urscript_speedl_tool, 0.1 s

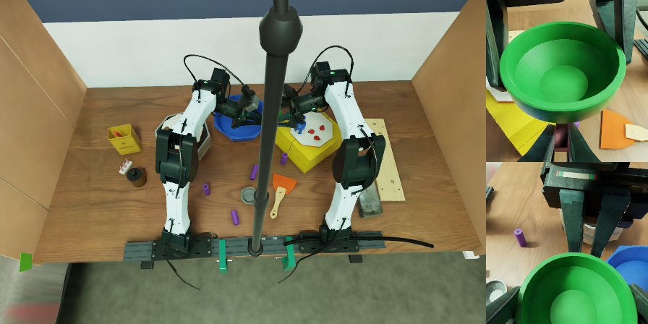R 96 713 553, -86 50 -7, -7 3 100, 66. L 55 750 558, 90 41 -13, -15 3 -99, 8. Camera 992, 0 88 47, 100 0 0

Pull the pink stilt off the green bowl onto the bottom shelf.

speedl(in_tool([0.000, 0.000, 0.000, 0.01, -0.01, 0.04]), a=5) # right
rq_move(132) # right
speedl(in_tool([0.007, 0.003, 0.003, 0.01, 0.02, -0.04]), a=5) # left
rq_move(255) # left
